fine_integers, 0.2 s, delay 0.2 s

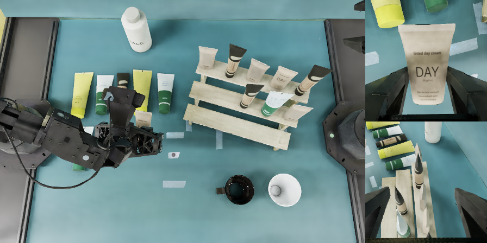R 90 -254 404, 33 80 -50, 92 -39 0, 62. L -10 123 104, 44 -21 -87, -21 -97 13, 33. Camera -173 -2 778, 27 3 -96, 2 -100 -3
8994,-25423,40402,-19413,-12868,-11130,6240,-1021,12273,10384,28701,-2571,6967,3328

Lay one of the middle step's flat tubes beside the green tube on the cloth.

8991,-25420,40381,-19426,-12880,-11108,6240,-2146,16357,8156,29952,-1579,4231,2278
